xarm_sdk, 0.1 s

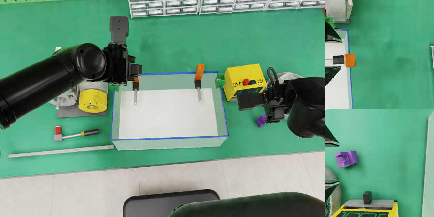R 446 -348 94, 10 -13 -99, 99 -3 10, 54. L 604 130 194, 48 -5 -88, -12 -99 -1, 37. Camera 151 58 862, 41 -4 -91, -10 -99 0
right.set_servo_cartesian([446.4, -347.7, 93.7, 174.1, 7.5, 87.3])
right.set_gripper_position(431)
left.set_servo_cartesian([603.8, 129.6, 194.0, -179.3, -28.9, -7.4])
left.set_gripper_position(298)

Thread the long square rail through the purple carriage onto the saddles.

right.set_servo_cartesian([445.5, -349.0, 93.4, 173.4, 5.1, 81.8])
right.set_gripper_position(435)
left.set_servo_cartesian([590.1, 149.3, 201.4, -178.0, -27.7, -12.5])
left.set_gripper_position(284)
